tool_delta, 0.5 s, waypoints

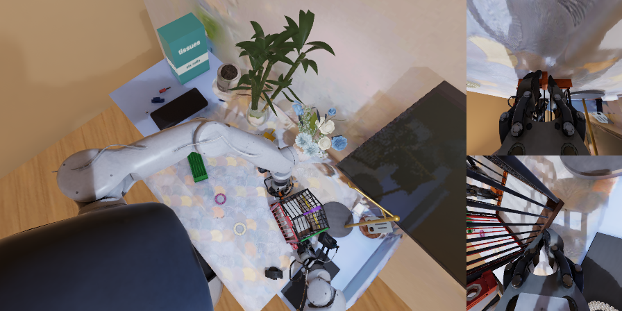R 278 1003 17, -5 70 71, 74 50 -44, 0. L 206 999 204, 12 94 -33, 92 2 40, 11. Camera 1020, 0 93 36, 100 0 0

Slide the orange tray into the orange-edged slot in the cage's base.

R500499500500500500500 L482499506500498500489
